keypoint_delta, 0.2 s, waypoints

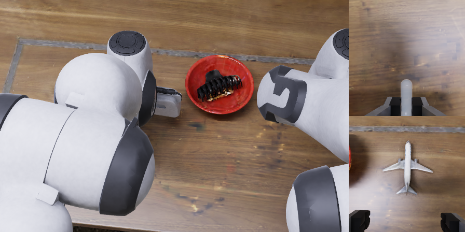R 301 1000 543, 2 99 13, 100 0 -9, 78. L -85 1092 574, 1 100 0, -98 1 17, 10. Camera 1135, 0 89 46, 100 0 0

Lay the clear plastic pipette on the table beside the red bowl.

R500500499505500502496501502 L511520510504499497492499504
